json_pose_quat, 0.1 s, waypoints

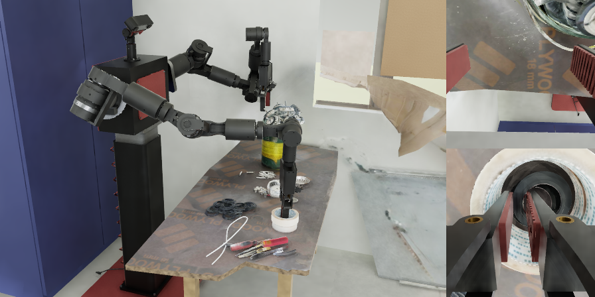R 630 -178 32, -5 11 -99, 39 -91 -12, 12. L 373 472 247, 1 2 -100, 1 -100 -2, 86. Camera 939 -1676 849, -32 88 -34, 94 34 0
{"right": {"position": [0.630, -0.178, 0.032], "rotation": [0.057, -0.978, -0.202, 0.011], "gripper": 0.012}, "left": {"position": [0.373, 0.472, 0.247], "rotation": [0.008, -1.000, -0.003, -0.007], "gripper": 0.086}}

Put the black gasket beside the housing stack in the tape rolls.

{"right": {"position": [0.629, -0.178, 0.029], "rotation": [0.058, -0.977, -0.204, 0.010], "gripper": 0.018}}
